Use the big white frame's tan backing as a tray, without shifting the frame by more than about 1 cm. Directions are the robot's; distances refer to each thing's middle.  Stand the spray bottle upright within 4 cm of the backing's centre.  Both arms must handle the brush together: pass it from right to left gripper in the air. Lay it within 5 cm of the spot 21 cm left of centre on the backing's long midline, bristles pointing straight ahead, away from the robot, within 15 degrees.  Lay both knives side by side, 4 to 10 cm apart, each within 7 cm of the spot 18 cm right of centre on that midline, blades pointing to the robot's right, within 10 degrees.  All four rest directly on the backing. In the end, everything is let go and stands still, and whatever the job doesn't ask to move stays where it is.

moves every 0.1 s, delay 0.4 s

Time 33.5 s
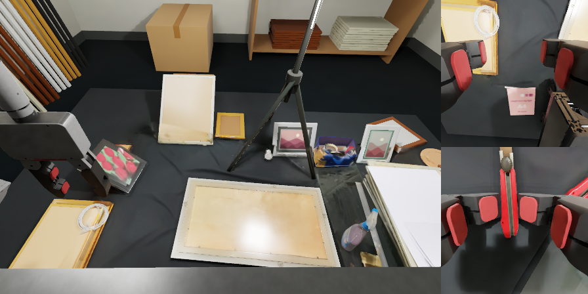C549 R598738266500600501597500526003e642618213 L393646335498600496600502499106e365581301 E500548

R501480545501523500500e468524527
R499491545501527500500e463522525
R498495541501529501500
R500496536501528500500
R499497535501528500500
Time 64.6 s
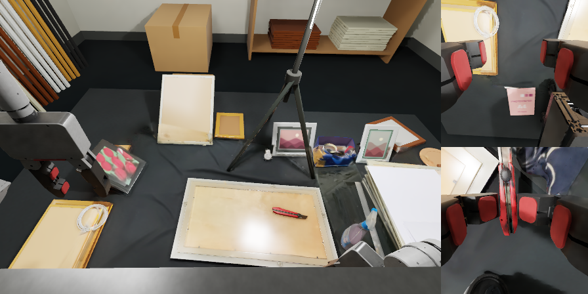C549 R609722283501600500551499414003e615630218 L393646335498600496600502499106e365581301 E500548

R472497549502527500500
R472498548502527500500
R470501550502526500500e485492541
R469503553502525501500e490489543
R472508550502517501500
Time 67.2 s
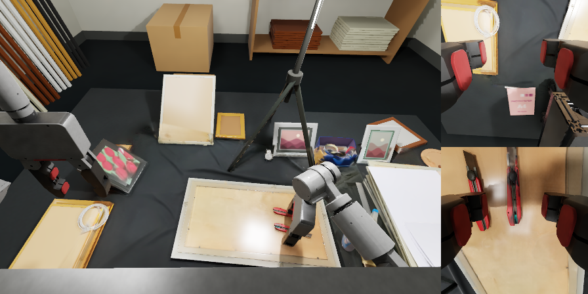C549 R576724337501600506467506406106e597628264 L393646335498600496600502499106e365581301 E500548

R537498463507476493500
R535499466507475492500
R533499467506475491500
R532500469506476490500
R530499471506476490500e535481439
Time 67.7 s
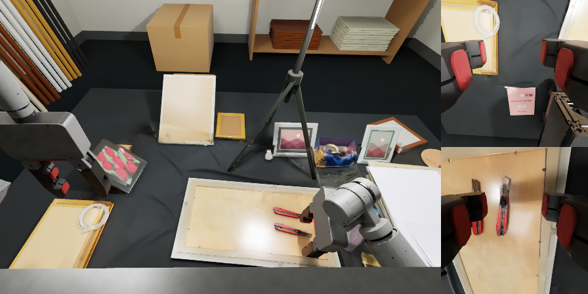C549 R591717324504599514490514402106e609631249 L393646335498600496600502499106e365581301 E500548

R531500471505476489500e533474440
R529501471505476489500
R529501470505476487500
R528501472505477487500
R531500472505477486500
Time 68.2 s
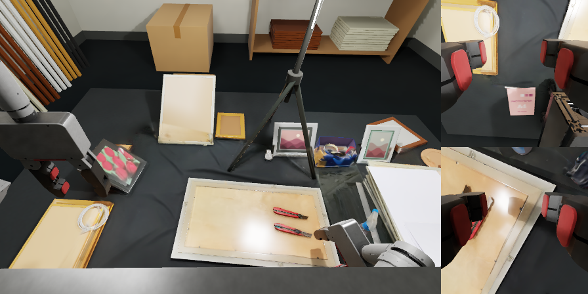C549 R608716309512595529537523410106e630625219 L393646335498600496600502498106e365581301 E500548

R531501470504477485500e524449464
R534501469504477484500e518450469
R536504463504478484500
R537505462503483488500
R538506464501489492500
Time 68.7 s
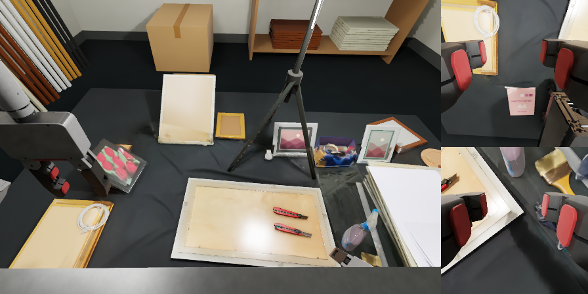C549 R625717293518587546579515441106e650600196 L393646335498600496600502498106e365581301 E500548

R534508473500495496500
R530510480e506484498
R523510487e502492497
R515509493
R507505497
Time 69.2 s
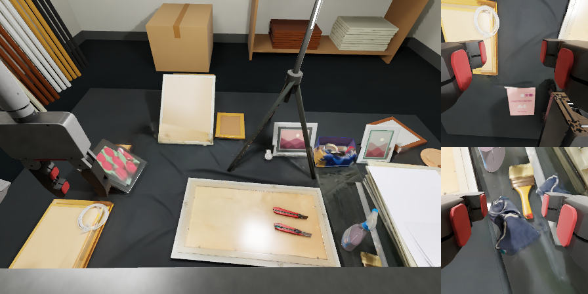C549 R643720277522581555593501462106e658581188 L394646335498600496600502498106e365581301 E500548

hold
hold
hold
hold
R499502511504500499460
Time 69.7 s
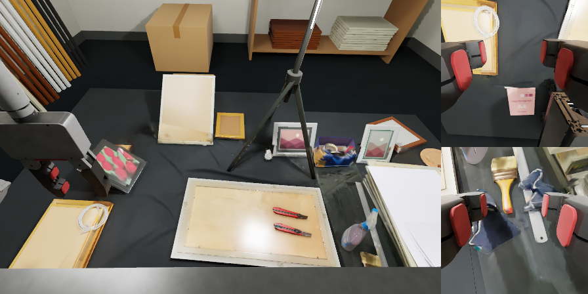C549 R652724272522581555593500464106e660578188 L393646335498600496600502498106e365581301 E500548

R499504521507501497460
R498506529509502497496
R497509532509502497481
R501511526505501498500
R502512521502500499517
R502510515
R502508508
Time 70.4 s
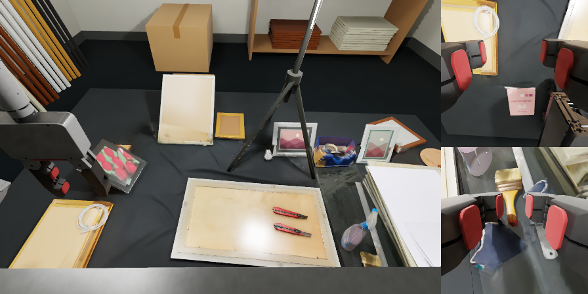C549 R652726281525574562593500462039e655586188 L393646335498600496600502498106e365581301 E500548

R502505505500500500514
R501503503
R501503503
R501503503500500500511
R501503503
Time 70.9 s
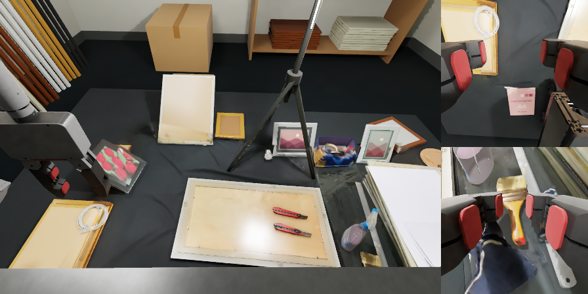C549 R653730290527571565592500462051e651595190 L393646335498600496600502498106e365581301 E500548

R501503503
R501504503500500500512
R501503503
R501501502
R500500500500500501511
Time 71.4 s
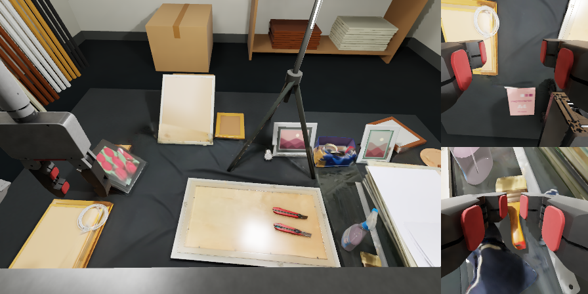C549 R653732291527571565592500462052e651597191 L393646335498600496600502498106e365581301 E500548

R500500500
Re497501497
R500500500500500500511e496501497
hold
hold
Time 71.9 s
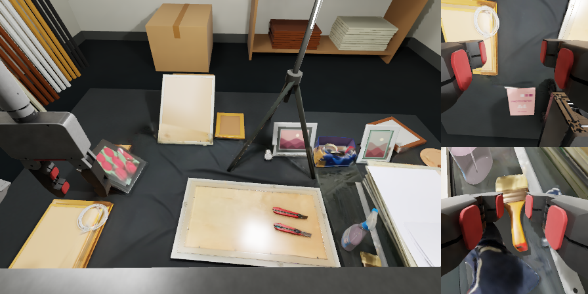C549 R653733292527571565592501461043e651598192 L393646335498600496600502498106e365581301 E500548

R500500500500500500511
R500500500500500500505
hold
R500500500500500500510
R499500500500500500506
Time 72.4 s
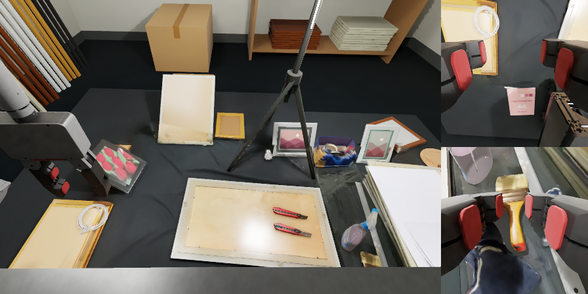C549 R653734292526571565592501461052e650598191 L393646335498600496600502498106e365581301 E500548

hold
R500500500500500500508
R500500500500500500507
hold
R500500500500500500507
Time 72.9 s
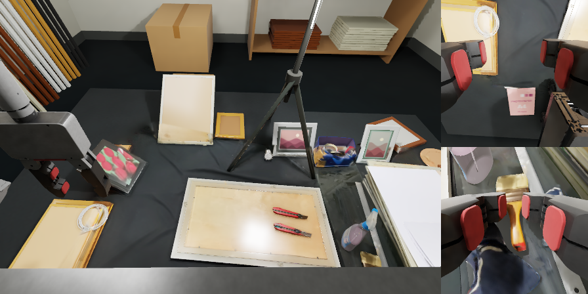C549 R653734292526571565592501461042e650598191 L393646335498600496600502498106e365581301 E500548

R500500500500500500510
hold
R500500500500500500506
R500500500500500500510
hold
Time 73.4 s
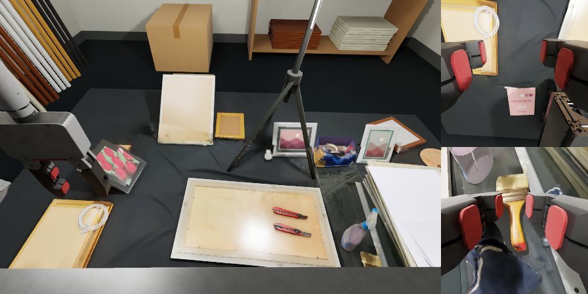C549 R653734292526571565592501462041e650598191 L393646335498600496600502498106e365581301 E500548

R500500500500500500505
R500500500500500500510
hold
R500500500500500500506
R500499500500500500510
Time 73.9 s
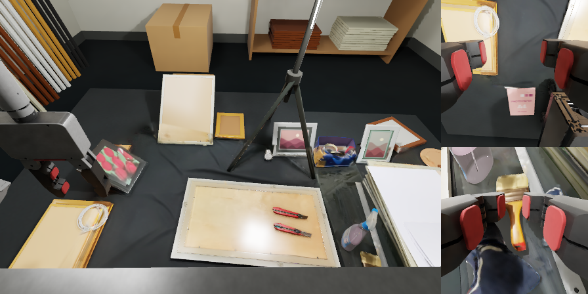C549 R653734292526571565592501462053e650598191 L393646335498600496600502498106e365581301 E500548

R500501501500500500495
R501502502500500500495
R501502502500500500495
R501502502500500500495
R501502502500500500495
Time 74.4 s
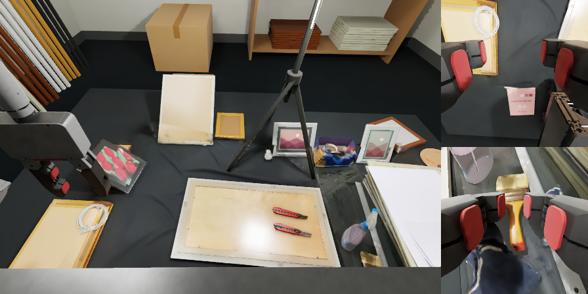C549 R653734292526571565592501462029e650598191 L393646335498600496600502498106e365581301 E500548

R499504500499500500495
R500503500499500500496
R500503501500500500495
R500503501500500500496
R500503502
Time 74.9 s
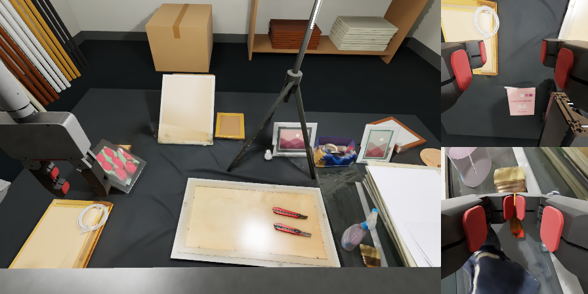C549 R654734294527571565592500461016e650599192 L394646335498600496600502498106e365581301 E500548

R501502500
R501501501500500500509
R501504502
R501505504
R500502503
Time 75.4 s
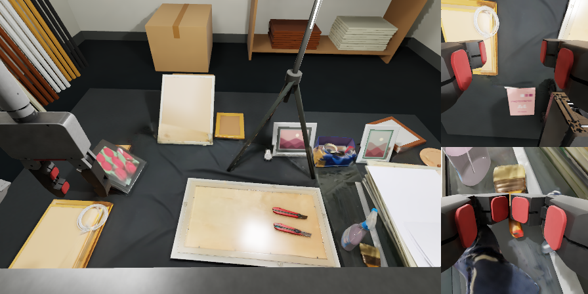C549 R655735295527571565592500462002e650600193 L393646335498600496600502498106e365581301 E500548

R499500500
R499500498
R500500498
R500500500
hold
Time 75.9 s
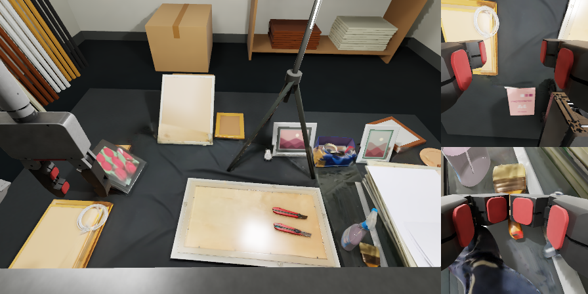C549 R655736296527570566592500462001e649601194 L393646335498600496600502498106e365581301 E500548

R500499499
R499498498
R499499499
hold
hold
hold
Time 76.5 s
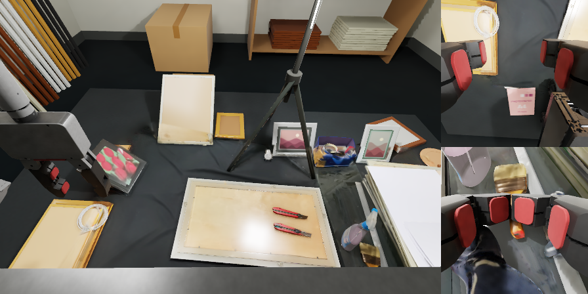C549 R655736296527571565592500461001e649601193 L393646335498600496600502498106e365581301 E500548

hold
R498495495
R496489490
R496488489
R497489490
R498494494
R500499498
hold
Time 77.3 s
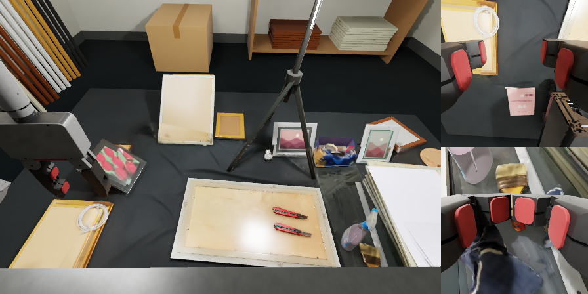C549 R652733292527572565592501461001e650598191 L393646335498600496600502498106e365581301 E500548

hold
R499497499500500500540
R498496497500500500540
R499497497500500500512
R500498498
hold
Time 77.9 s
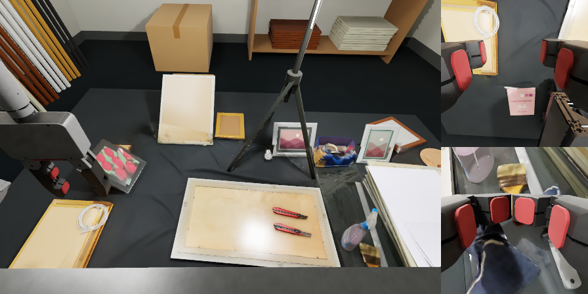C549 R652731290527571565592501461034e650596190 L393646335498600496600502498106e365581301 E500548

R500499500500500500516
R501503502
R502506504500498500500
R502507505500498500517
R502507505
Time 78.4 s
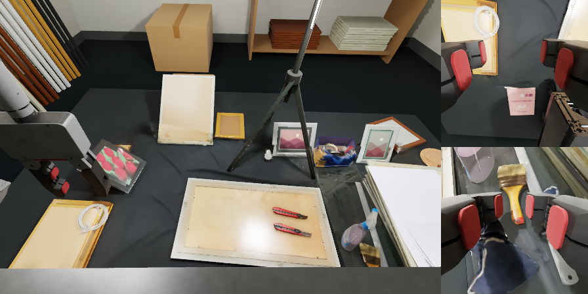C549 R651731289527572565592501461046e650595189 L393646335498600496600502498106e365581301 E500548

R501506504500500500511
R501504504
R500502502
R499500500500500501511
R500500500500500500505
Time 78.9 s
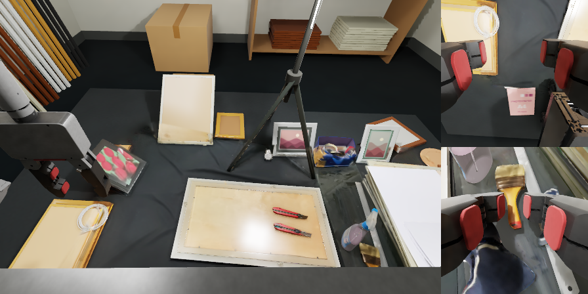C549 R654733291526571565593500463046e651597191 L393646335498600496600502498106e365581301 E500548

hold
R500500500500500500513
R500499500500499500505
hold
R500500500500500500509
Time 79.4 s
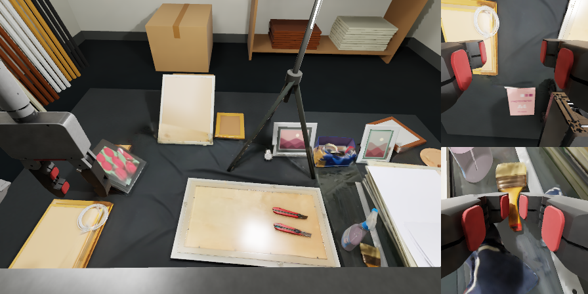C549 R654734292526571565593500463046e651598192 L393646335498600496600502498106e365581301 E500548

R500500501500500500507
hold
R500500499500500500510
R500500500500500500507
hold
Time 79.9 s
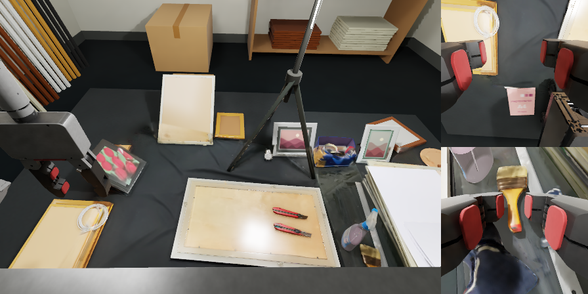C549 R653734292526571565593500463040e651598192 L393646335498600496600502498106e365581301 E500548

R500500500500500500509
R500500500500500500511
hold
R500500500500500500509
R500500500500500500506
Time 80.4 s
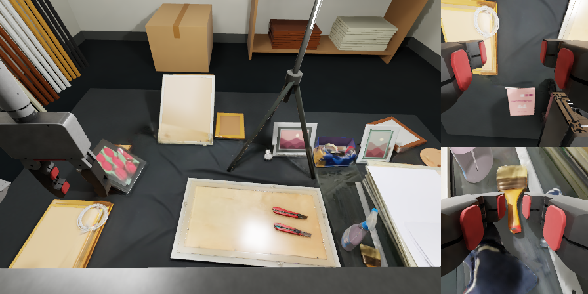C549 R653734292526571565593500463047e651598192 L393646335498600496600502498106e365581301 E500548

hold
R500500500500500500509
R500500500500500500506
hold
R500500500500500500512
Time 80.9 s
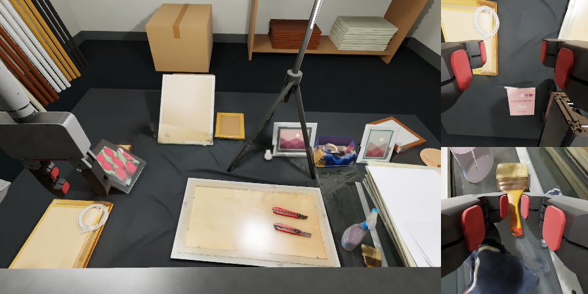C549 R653734292526571565593500464038e651598192 L393646335498600496600502498106e365581301 E500548

R500499500500500500506
hold
R500500500500500500514
R500500500500500500505
hold
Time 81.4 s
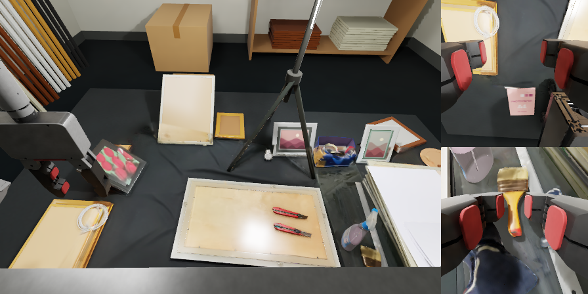C549 R653734292526571565593500463028e651598192 L393646335498600496600502498106e365581301 E500548

R500500500500500500511
hold
hold
R500500500500500500516
hold
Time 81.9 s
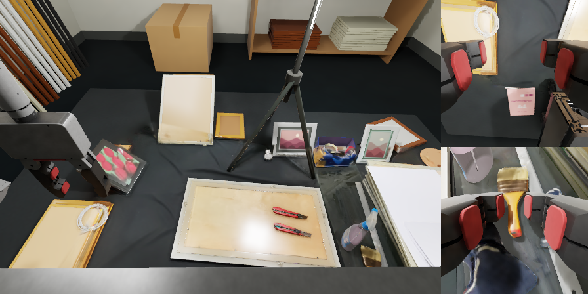C549 R653734292526571565593500463047e651598192 L393646335498600496600502498106e365581301 E500548

hold
R500500500500500500511
hold
hold
R500500500500500500514
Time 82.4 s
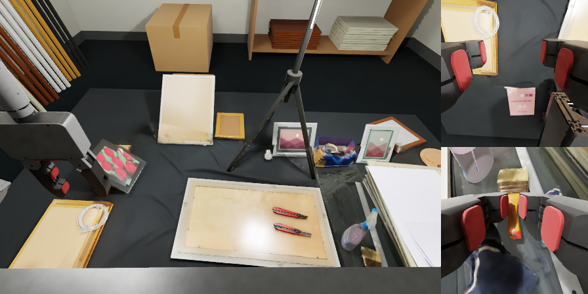C549 R653734292526571565593500463038e651598192 L393646335498600496600502498106e365581301 E500548

hold
hold
R500499500500500500513
hold
hold
